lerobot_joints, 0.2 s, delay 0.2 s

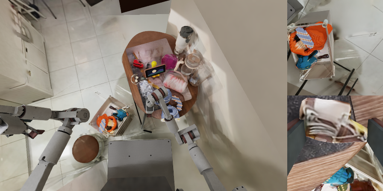R joints 143 -102 -112 -80 14 131 123, 444 -76 11, 1 1 -100, -100 2 -1, 54. L joints -157 -102 70 -116 94 157 -47, 335 471 286, -1 0 -100, 66 75 0, 78. Camera 284 -37 958, 27 -1 -96, -3 -100 0
{"right_j1.pos": 142.7, "right_j2.pos": -102.0, "right_j3.pos": -112.2, "right_j4.pos": -79.7, "right_j5.pos": 14.2, "right_j6.pos": 130.9, "right_j7.pos": 123.4, "right_grip.pos": 69, "left_j1.pos": -156.8, "left_j2.pos": -101.5, "left_j3.pos": 70.3, "left_j4.pos": -116.2, "left_j5.pos": 94.4, "left_j6.pos": 157.2, "left_j7.pos": -46.6, "left_grip.pos": 100}

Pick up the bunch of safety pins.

{"right_j1.pos": 145.3, "right_j2.pos": -101.8, "right_j3.pos": -107.9, "right_j4.pos": -75.5, "right_j5.pos": 19.0, "right_j6.pos": 128.6, "right_j7.pos": 117.1, "right_grip.pos": 16, "left_j1.pos": -156.8, "left_j2.pos": -101.5, "left_j3.pos": 70.3, "left_j4.pos": -116.2, "left_j5.pos": 94.4, "left_j6.pos": 157.2, "left_j7.pos": -46.6, "left_grip.pos": 100}
